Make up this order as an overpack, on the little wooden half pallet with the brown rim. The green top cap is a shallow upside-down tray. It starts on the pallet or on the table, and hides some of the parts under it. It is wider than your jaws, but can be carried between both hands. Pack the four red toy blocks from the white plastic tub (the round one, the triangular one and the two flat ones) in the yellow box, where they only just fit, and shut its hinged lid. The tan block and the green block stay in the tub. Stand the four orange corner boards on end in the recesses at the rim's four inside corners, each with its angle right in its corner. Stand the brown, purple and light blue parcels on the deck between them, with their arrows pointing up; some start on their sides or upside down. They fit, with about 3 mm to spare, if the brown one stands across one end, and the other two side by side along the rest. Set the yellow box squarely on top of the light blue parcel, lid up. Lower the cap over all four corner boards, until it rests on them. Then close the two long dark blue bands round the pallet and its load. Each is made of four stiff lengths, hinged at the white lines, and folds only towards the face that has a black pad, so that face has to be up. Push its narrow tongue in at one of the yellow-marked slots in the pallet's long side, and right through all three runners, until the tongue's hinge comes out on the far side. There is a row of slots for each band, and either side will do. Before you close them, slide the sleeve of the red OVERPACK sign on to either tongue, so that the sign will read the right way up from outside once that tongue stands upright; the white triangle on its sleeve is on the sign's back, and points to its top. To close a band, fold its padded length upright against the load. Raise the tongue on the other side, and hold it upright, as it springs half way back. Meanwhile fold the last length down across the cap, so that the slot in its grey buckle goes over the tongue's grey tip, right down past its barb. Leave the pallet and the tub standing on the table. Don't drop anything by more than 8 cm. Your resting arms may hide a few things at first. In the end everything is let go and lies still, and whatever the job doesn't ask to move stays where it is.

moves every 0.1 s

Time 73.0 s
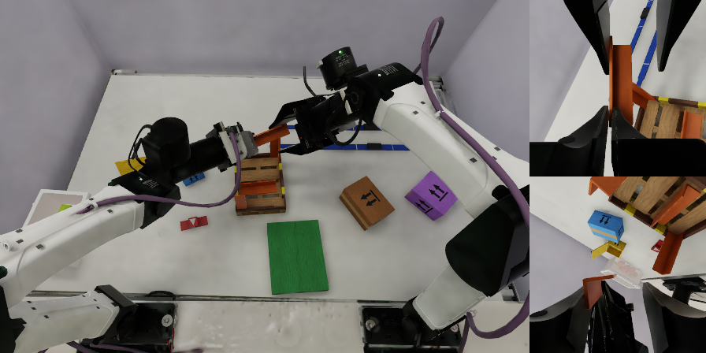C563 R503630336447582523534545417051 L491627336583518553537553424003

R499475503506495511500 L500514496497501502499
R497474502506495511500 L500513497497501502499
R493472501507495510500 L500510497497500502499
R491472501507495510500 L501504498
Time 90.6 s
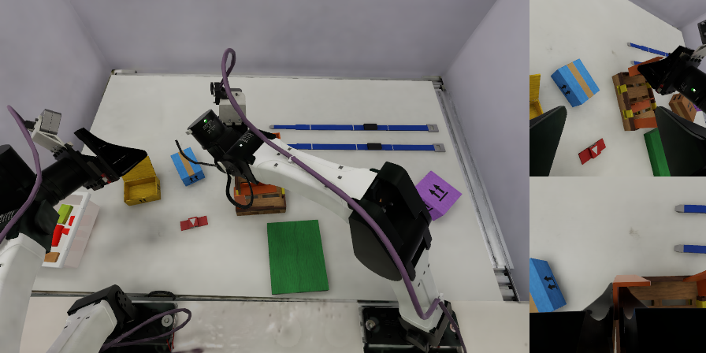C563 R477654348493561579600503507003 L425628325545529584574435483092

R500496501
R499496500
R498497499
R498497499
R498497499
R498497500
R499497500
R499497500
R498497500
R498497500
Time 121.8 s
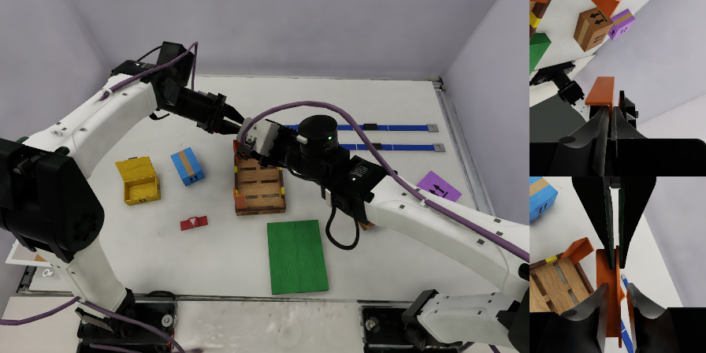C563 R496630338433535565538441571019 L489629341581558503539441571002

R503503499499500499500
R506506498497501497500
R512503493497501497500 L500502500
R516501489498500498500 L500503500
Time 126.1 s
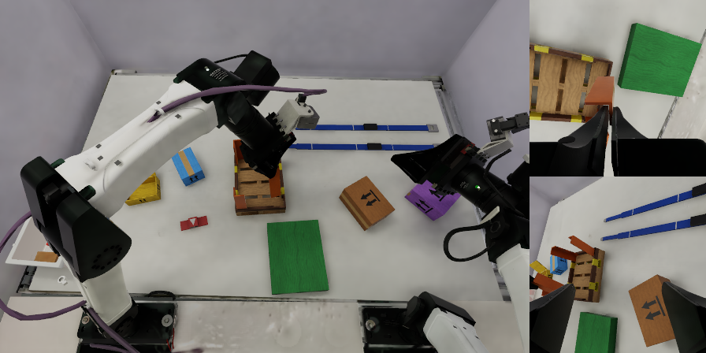C563 R569630321456530584575564517091 L502636318555583495526477406003

R496494501499497503500 L510501496540530504499
R498495502499498502500 L507514495526518504499
R498495502 L505525494514507503499
R499495502 L502518501508500502499
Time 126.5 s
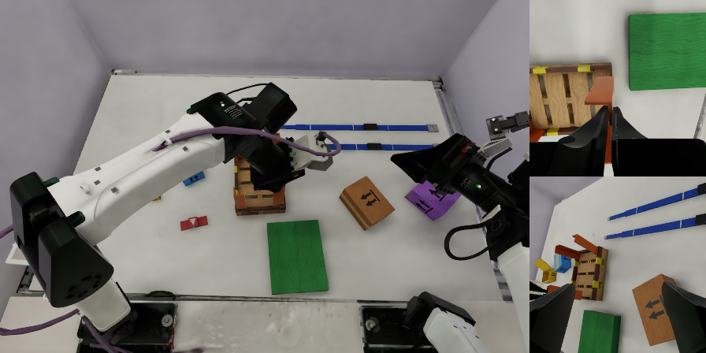C563 R569629321454530584574565518091 L505643312550586498504495400003

R499497502 L500507505507498500499
R499498501 L501493510508497498499
L501491509507497498499
L498492507506497499499
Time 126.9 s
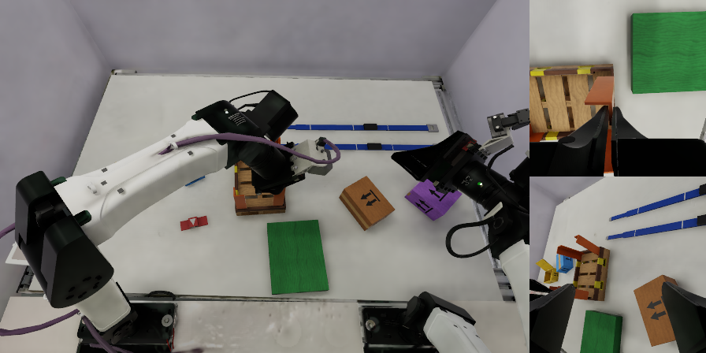C563 R569628321453530583573566517091 L505645313550586500505497400003

L498493506505497499499
L497493504505498499499
L498493502504498499499
L499494501
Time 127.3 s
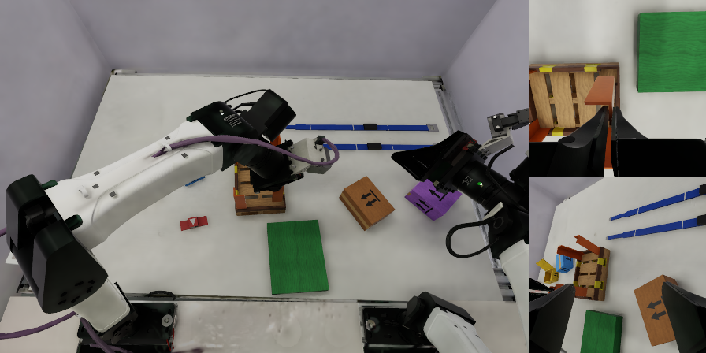C563 R569628321453530583573566517091 L504643314551586504506502400003

L500497501
hold
L501503499
L501503498
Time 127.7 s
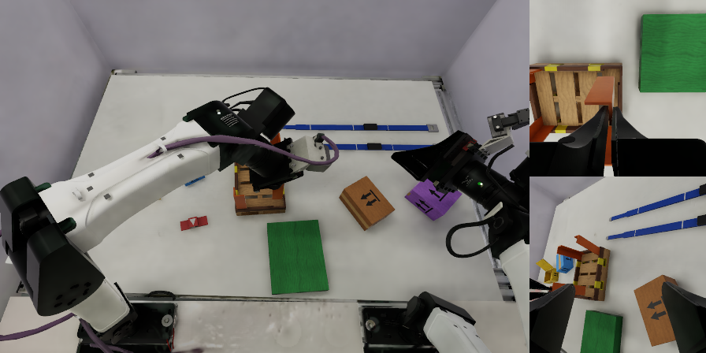C563 R569628321453530583573566517091 L504642314552585506507503400003

L501503498
L501503499
L500503499
L500503500
L500503500
L500503500
L500503500
L500503500
L500503500
L500503500
L500503500
L500503500
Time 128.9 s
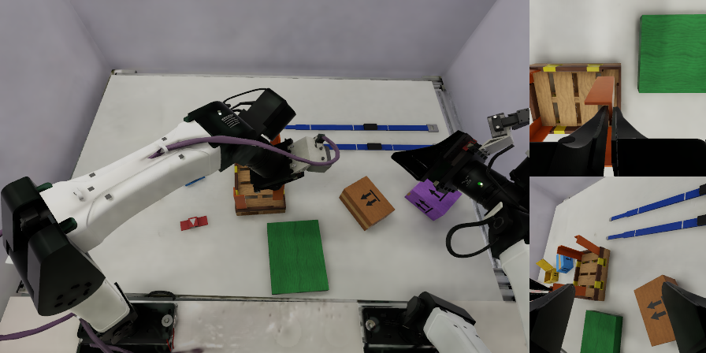C563 R569628321453530583573566517091 L505643314551586506507502400003

hold
hold
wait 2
L501503499
L502506498
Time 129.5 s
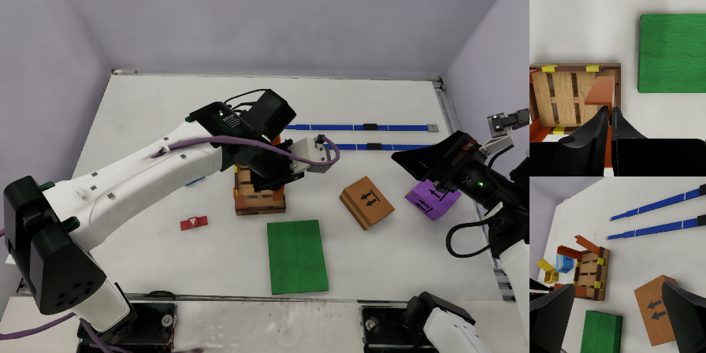C563 R569628321453530583573566517091 L505643314551586505507502400003

L503509497
L504509497
L505508498
L506507499
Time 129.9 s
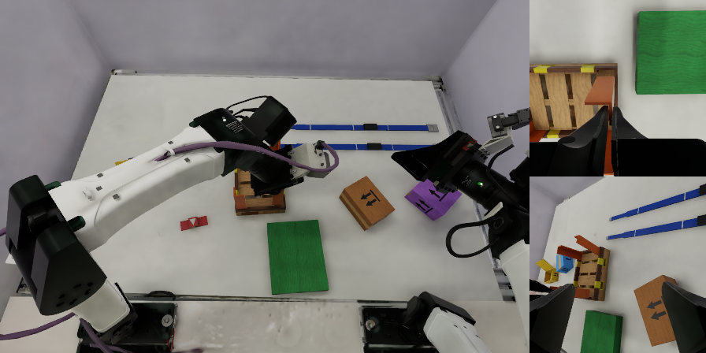C563 R569628321453530583573566517091 L505646313550586504506501400003

L505505500
L505503500
L504501501
L503500501
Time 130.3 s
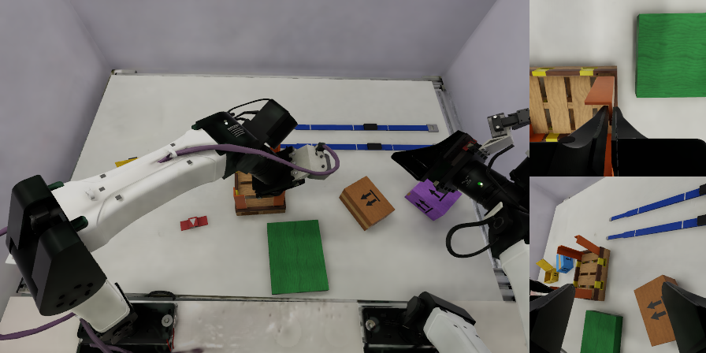C563 R569628321453530583573566517091 L505647313551586504506501400003

L502501500
hold
hold
hold
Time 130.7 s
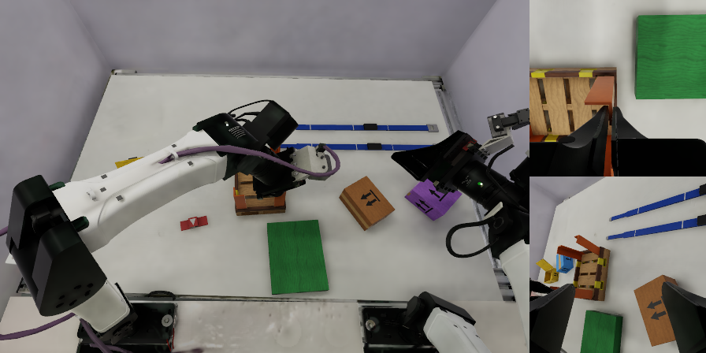C563 R569628321453530583573566517091 L506648312551586504506501400003

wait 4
L499500501
L498501502
L499500502
hold
L499500502
hold
hold
hold
L500503502
L501506502499500501499
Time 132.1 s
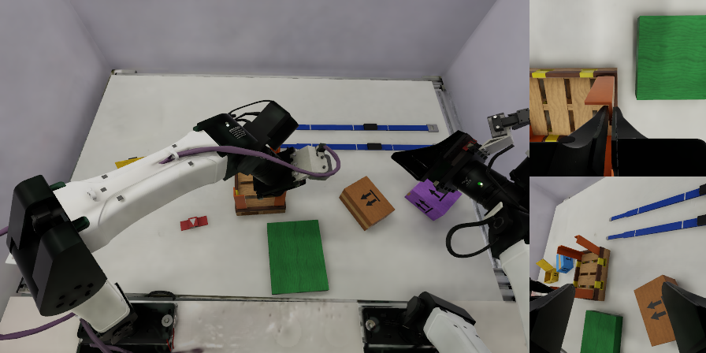C563 R569628321453530583573566517091 L506648313551586505507502400003

L502508502
L504508500500500500498
L505505499502500498499
L506503498503500496499
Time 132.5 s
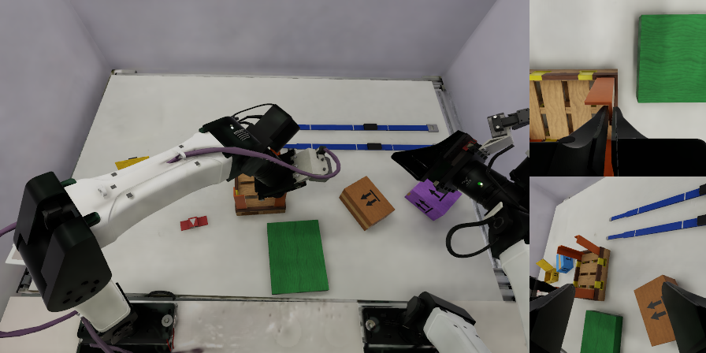C563 R569628321453530583573566517091 L506652313550586504507501400003

L503503498502500498499
L500500500500500500498
hold
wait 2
L500500500500500500519
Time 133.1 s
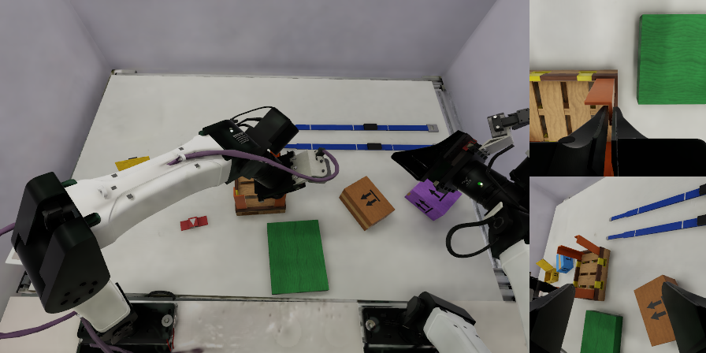C563 R569628321453530583573566517091 L506652313551586505507501400003

L500500500500500500519
L500500500500500500517
hold
hold
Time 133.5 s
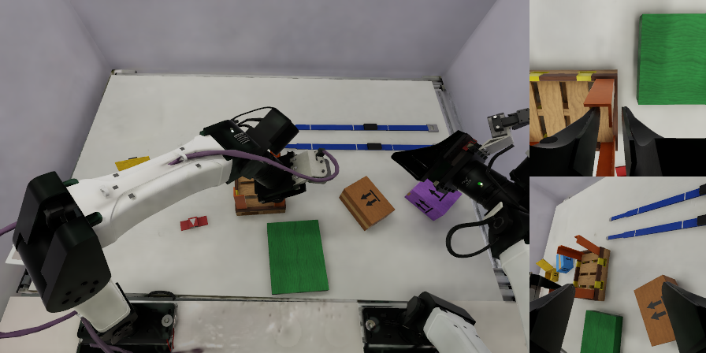C563 R569628321453530583573566517091 L506653313550586504507501400021

L500498500
L500498500
L494494499499500501500
L488490498
L485476494497502500500
L485461491497504497500
L486444496499502494500
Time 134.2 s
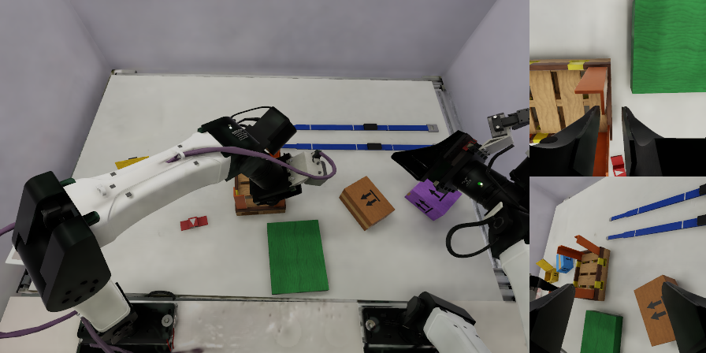C563 R569628321453530583573566517091 L503651311547588501507497400021

L488432499501499492500
L469447502505483493500
L448468504508467495500
L423489496506455498507
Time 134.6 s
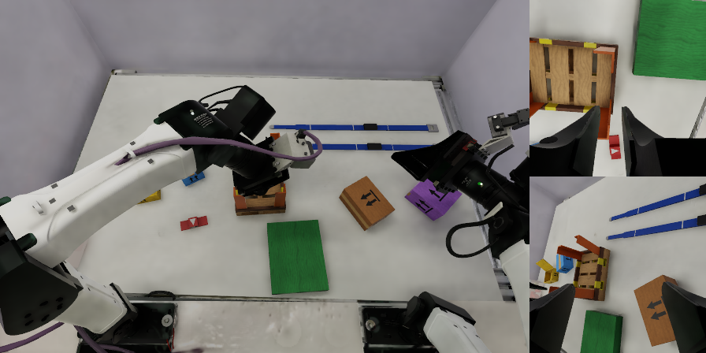C563 R569628321453530583573566517091 L493639311549586511521500402021

L412497494505449498507
L412498494506448497508
L412500493506448497500
L411504487504449499506
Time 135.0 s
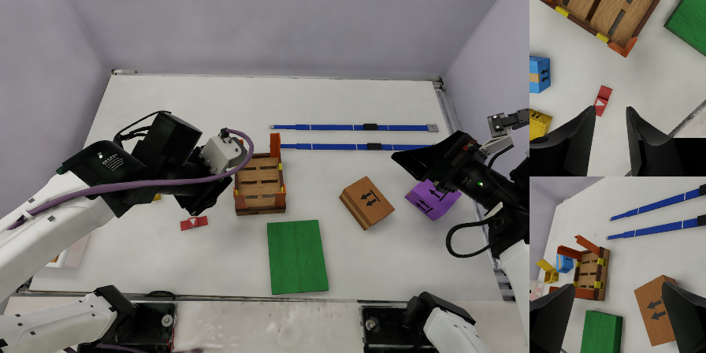C563 R569628321453530583573566517091 L464639307538585536564504423030

L410508481501450501505
L410509480500451501507
L411510479500451500500
L415510480501453499505
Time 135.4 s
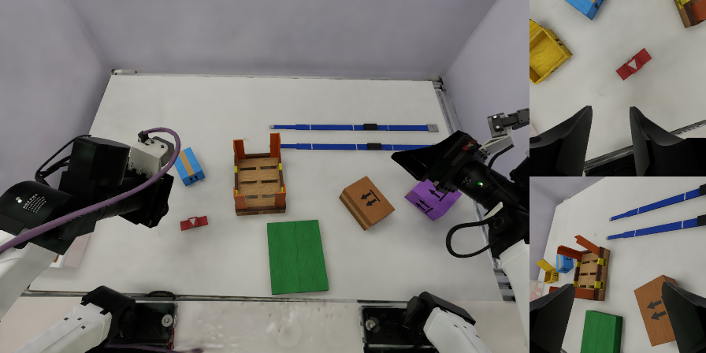C563 R569628321453530583573566517091 L436640303516583553593505464038

L419510481502455498500
L422506489505459496500
L424502497509462496500
L421503498508462497500
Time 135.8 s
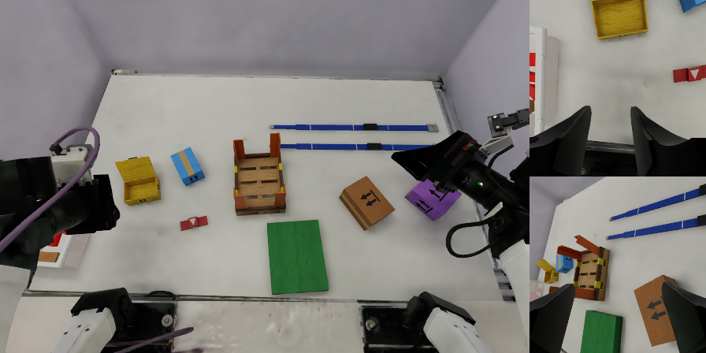C563 R569628321453530583573566517091 L409641299490581558599502514040

L418504499508462498500
L412502494507458501500
L408499490506454504500
L427502490503463503500
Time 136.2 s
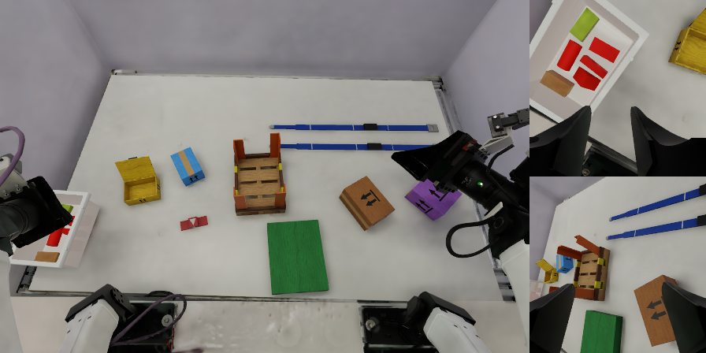C563 R569628321453530583573566517091 L383644294466581548582501557040

L444503491502471502500
L466497498504484504500
L478492502504491505500
L486489505505495505500
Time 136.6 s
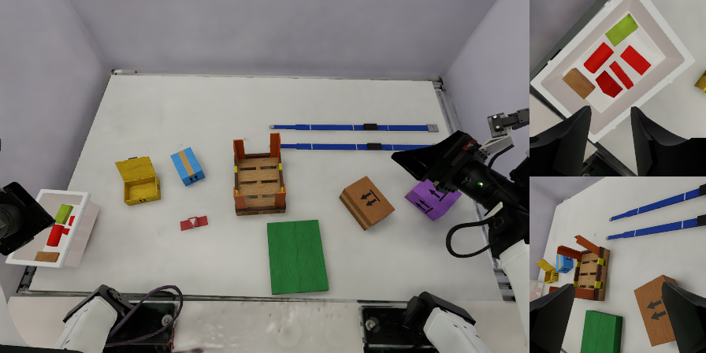C563 R569628321453530583573566517091 L374647292459581541571501570040

L489490504504496504500
L490490504504497504500
L491490504504497504500
L491491503503497504500
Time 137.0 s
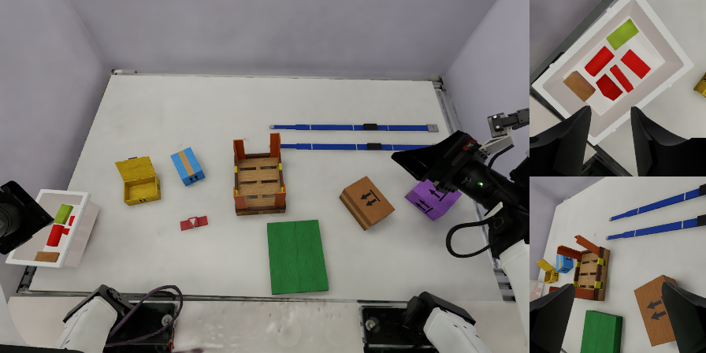C563 R569628321453530583573566517091 L373646293457580542570501571040

L493492503503498503500
L495493502502499502500
L498495501
L500498500
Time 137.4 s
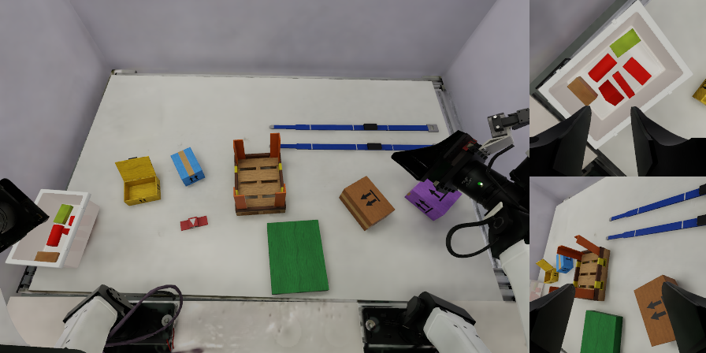C563 R569628321453530583573566517091 L372644294455578543569501572040

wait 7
L501502499
L501502499
L501502499
L501502499
L501502499
hold
hold
L506508500497484492493
L512515501494467485493
L512517509494455480486
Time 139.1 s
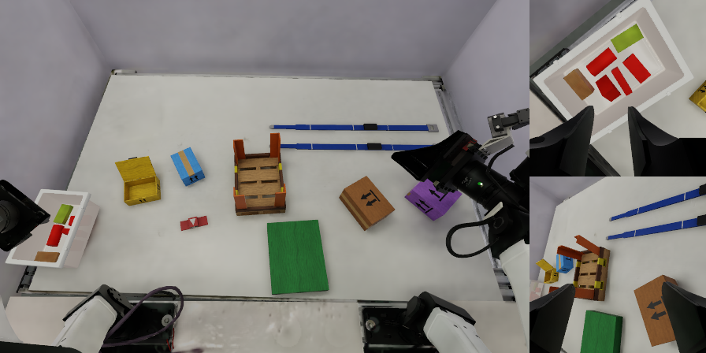C563 R569628321453530583573566517091 L373646294456583534559498581032

L509515516494449480491
L501517519496450484493
L497520521497453487500
L496537516499468493500
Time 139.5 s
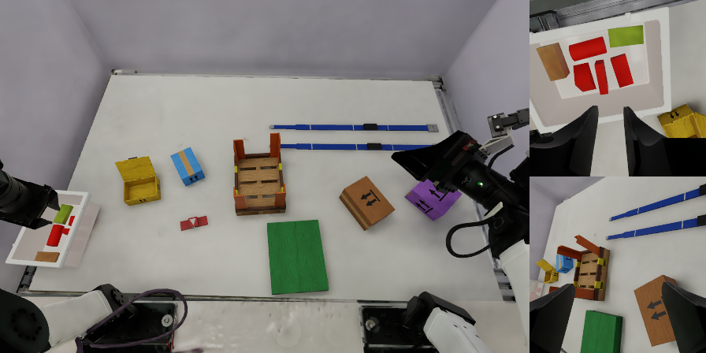C563 R569628321453530583573566517091 L374653301461592511520497598025

L496549511501481498500
L497547506501491501500
L498543504500496502500
L497527505500498502500
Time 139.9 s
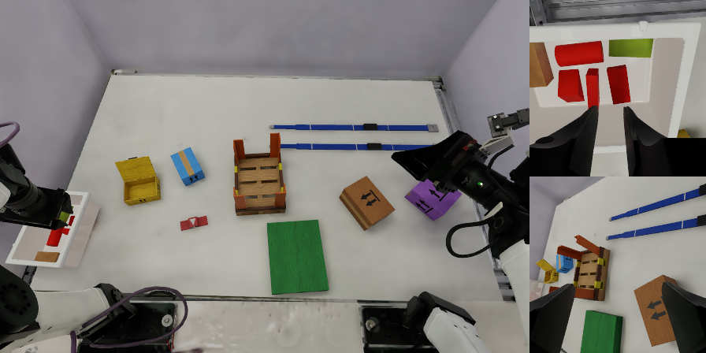C563 R569628321453530583573566517091 L373665302462592507509496599025

L497516504
L500510501
L502509498
L504509496497499500500
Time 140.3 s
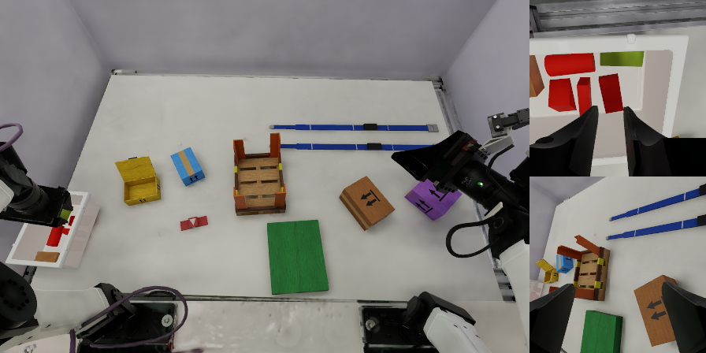C563 R569628321453530583573566517091 L372665304460591510509493599025

L505510495496499499500
L505509495496499499500
L504507496497499499500
L502504497
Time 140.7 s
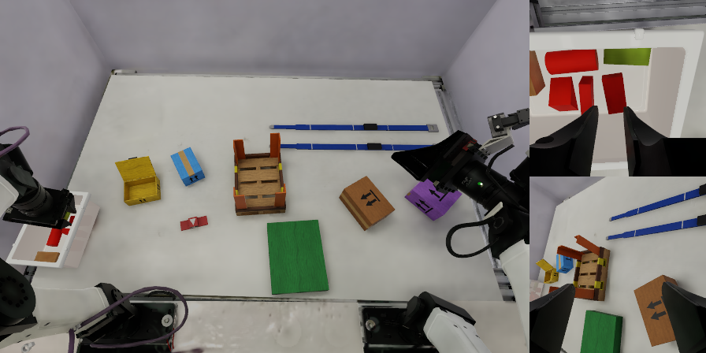C563 R569628321453530583573566517091 L373668303461592507508496600025

L501501498
hold
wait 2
L497504502500500500500
L494508504501500501500
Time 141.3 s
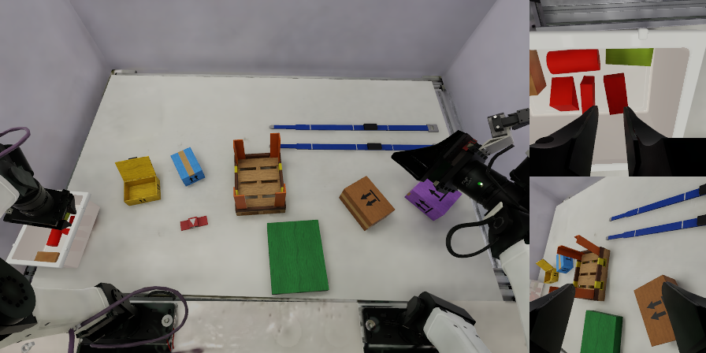C563 R569628321453530583573566517091 L373668303461592506508496600025

L492511505
L491511506502499502500
L492507506503499502500
L494505505502500502510
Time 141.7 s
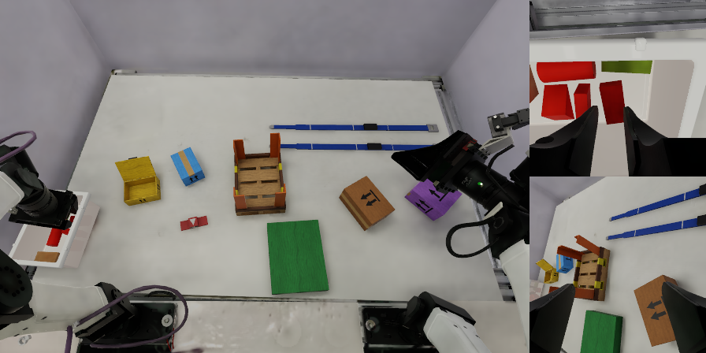C563 R569628321453530583573566517091 L372672304460592506508496600025

L496505503501500501510
L497507501500500500508
L498509499
L498507499
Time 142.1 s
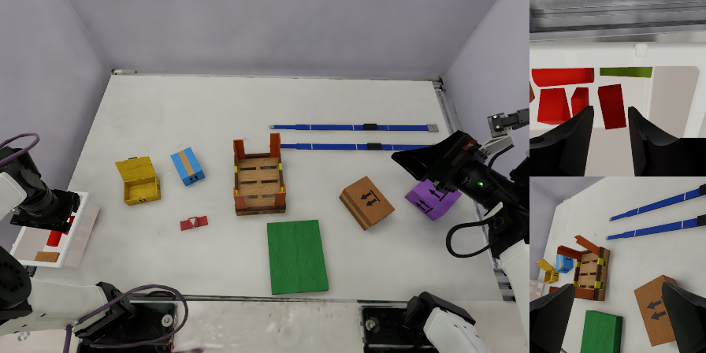C563 R569628321453530583573566517091 L372674304461592506507497600034

L498504500
L497501502
L497500502
L497500501
